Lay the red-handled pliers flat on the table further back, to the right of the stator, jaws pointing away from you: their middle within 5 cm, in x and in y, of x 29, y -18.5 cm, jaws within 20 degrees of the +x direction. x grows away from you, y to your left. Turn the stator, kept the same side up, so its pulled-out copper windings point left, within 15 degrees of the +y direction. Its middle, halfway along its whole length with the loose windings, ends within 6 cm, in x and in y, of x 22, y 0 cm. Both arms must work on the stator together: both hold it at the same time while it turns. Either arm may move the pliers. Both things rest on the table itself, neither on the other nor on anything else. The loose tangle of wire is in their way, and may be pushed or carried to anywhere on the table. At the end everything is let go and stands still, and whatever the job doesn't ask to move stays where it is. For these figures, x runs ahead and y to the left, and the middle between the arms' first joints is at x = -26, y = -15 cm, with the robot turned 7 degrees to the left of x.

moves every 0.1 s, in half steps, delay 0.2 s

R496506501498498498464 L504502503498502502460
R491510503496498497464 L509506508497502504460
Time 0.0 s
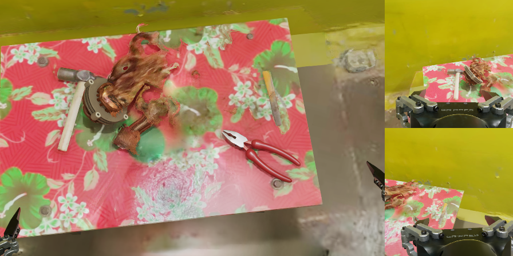C572 R579706309465557574591501542104e596668164 L422706287510556582599500489104e454673145

R481522507491494494473e558484518 L521512518493506507460e446484495
R472532510487492492491e580484531 L532516526490510509475e423484502
R458548507482488489500 L546524530486514512487
R452554510480486489500 L551528535484514514495
R464534512487488492500 L542514531490512509500
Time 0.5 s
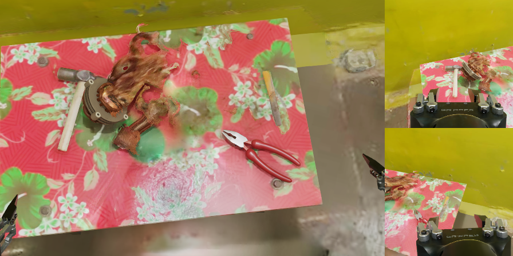C572 R575714310465567566589500547069e611663173 L427711291510563577598505483052e438668148

R468548497482486487500e657398619 L546528518484516510500e298392558
R461556504478488486500e651398667 L546532528482514513500e281382612
R461556502480484485500 L546536526481518515500
R461554506482484485500 L548532528483516516500
R458556511480486487500e550450689 L545530536483514516500e385432684
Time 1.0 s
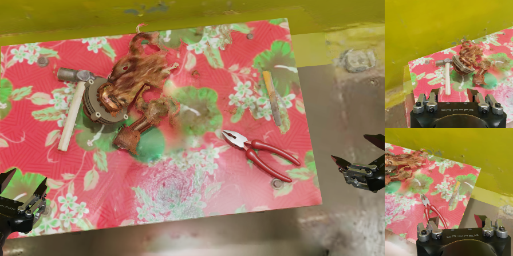C572 R565725313466579551583499556069e642648203 L438716300511573567595512471051e397650166

R465548517484486485500e527458669 L541524535485516516500e417442671
R468546519490486488500 L534524538485516516500
R461550518491482490500 L542526543483516516500
R465546519491484492500e485502603 L537526545483516519500e477452691
R466546523495482493500e479508590 L540532553480518525500e491434728
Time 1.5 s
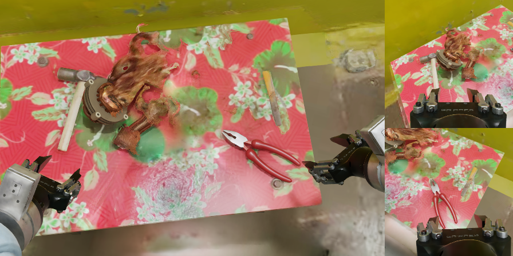C572 R554738315469588535575500566069e648642238 L449722306512581557591515461051e378640202

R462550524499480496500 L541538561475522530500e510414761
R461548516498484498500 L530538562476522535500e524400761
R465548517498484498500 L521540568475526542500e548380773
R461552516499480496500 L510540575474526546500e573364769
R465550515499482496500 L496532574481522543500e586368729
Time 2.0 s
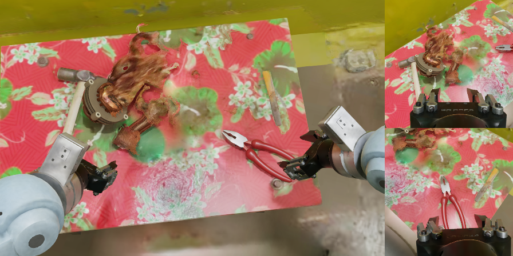C572 R544750319467590528564500577069e643647257 L464729311514588544586512449051e381636234

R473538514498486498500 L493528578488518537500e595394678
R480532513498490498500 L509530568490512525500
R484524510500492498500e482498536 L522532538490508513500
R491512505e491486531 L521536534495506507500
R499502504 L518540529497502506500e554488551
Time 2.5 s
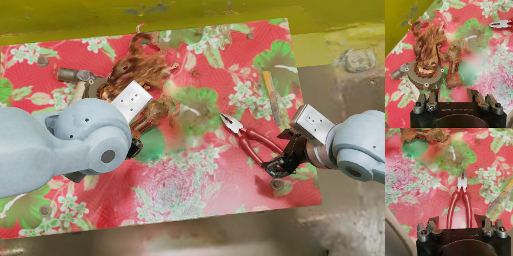C572 R537760321465591522554500584069e637652266 L470738325498595530573522435051e398619273

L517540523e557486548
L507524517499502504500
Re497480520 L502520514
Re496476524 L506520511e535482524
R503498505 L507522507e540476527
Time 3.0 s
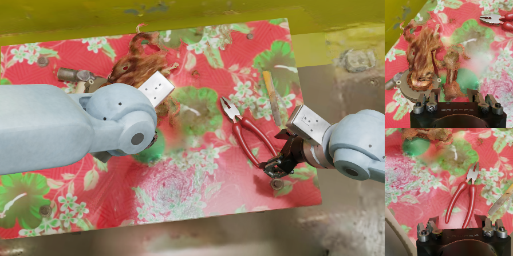C572 R536760321465591522554500584069e636650269 L474745330496596529571523433051e410617283

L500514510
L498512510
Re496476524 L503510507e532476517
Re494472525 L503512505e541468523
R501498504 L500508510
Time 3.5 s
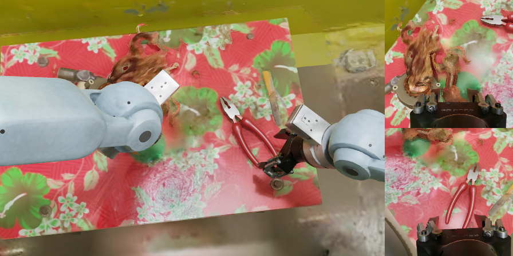C572 R537760321465591522554500584069e636648272 L476750331497596528572522434051e416615288

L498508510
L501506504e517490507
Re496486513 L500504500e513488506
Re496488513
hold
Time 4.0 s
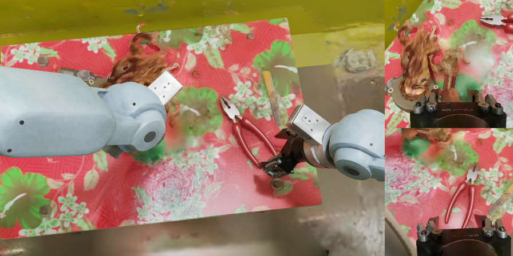C572 R537760321465591522554500584069e635645274 L476751332496596528571522433051e422612291

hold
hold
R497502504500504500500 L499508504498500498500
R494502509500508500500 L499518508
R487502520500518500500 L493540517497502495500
